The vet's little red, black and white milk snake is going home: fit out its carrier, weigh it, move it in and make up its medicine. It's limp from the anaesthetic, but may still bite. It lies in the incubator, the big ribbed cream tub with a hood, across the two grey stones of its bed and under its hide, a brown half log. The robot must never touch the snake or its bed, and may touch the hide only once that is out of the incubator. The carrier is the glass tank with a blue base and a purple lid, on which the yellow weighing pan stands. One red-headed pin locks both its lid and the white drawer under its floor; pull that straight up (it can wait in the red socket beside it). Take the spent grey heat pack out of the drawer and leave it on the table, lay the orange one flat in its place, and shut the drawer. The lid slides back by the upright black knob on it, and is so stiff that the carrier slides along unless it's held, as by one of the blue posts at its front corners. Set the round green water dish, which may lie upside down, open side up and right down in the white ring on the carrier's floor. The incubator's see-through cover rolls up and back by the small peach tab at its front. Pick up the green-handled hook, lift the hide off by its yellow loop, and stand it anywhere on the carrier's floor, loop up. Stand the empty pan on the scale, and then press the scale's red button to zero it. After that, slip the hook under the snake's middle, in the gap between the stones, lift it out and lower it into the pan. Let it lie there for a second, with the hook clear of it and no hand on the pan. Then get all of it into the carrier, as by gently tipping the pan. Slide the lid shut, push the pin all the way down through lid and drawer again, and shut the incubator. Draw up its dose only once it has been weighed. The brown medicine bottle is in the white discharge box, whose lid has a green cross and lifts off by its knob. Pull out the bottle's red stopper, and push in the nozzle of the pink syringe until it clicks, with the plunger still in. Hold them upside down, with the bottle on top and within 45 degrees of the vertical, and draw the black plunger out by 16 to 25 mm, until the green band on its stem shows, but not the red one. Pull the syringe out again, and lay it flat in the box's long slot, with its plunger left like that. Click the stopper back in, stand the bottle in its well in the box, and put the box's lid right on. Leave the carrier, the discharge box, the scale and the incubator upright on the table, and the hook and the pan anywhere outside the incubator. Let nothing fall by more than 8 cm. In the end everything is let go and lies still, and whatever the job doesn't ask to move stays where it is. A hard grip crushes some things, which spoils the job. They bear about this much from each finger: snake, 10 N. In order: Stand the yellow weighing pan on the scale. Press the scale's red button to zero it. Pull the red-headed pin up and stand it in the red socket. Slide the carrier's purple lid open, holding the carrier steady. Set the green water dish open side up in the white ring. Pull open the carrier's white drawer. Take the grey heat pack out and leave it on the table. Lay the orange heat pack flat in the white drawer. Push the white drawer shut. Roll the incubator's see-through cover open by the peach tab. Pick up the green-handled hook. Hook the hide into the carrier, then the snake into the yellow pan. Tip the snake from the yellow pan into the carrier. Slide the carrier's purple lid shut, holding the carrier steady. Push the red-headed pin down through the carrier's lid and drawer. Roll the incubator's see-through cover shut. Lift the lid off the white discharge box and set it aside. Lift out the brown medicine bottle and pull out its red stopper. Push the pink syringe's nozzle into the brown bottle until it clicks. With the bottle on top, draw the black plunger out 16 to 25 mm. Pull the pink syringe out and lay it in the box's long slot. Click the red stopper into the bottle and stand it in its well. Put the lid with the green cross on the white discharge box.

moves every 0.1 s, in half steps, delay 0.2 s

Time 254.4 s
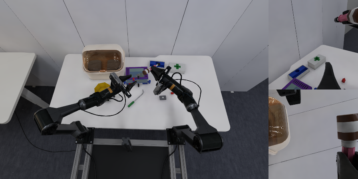C562 R517665373426489567518402503014 L492678364581506559559504419045

R498520503565506423490
R487516501565500423490
R472510498569492426490
R461508498568488427490
R441504494570482431490
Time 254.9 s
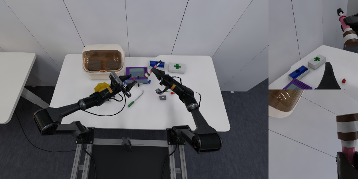C562 R518669374426496568467415459014 L492678364581506559559504419045

R432500491570476434490
R427494490568474442490
R430492490562474450490
R447494493545482465490
R463496497530488477490
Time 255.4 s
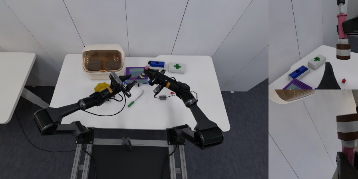C562 R506669372417502556448465422014 L492678364581506559559504419045

R482500502515494488490
R489502505506496494490
R492502504
R493502503
R494500501
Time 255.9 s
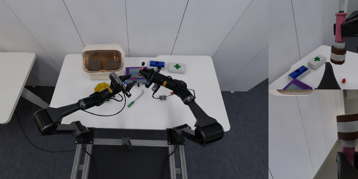C562 R501668371414503550450485415014 L492678364581506559559504419045

R494500501
R494500501
R496500499
hold
hold
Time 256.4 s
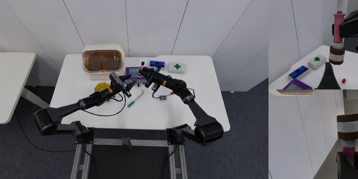C562 R501668371413504550450485415014 L492678364581506559559503419045

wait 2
L519504515
L538508530501500498500
L548512537
L549510535502500497500
L539504528
L534500520
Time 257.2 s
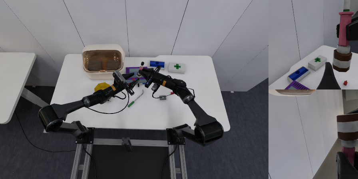C562 R500668371413504549451485414014 L497679368580507559559503419045

L522500510
L515500503
L510502499
L508500498
L508500496
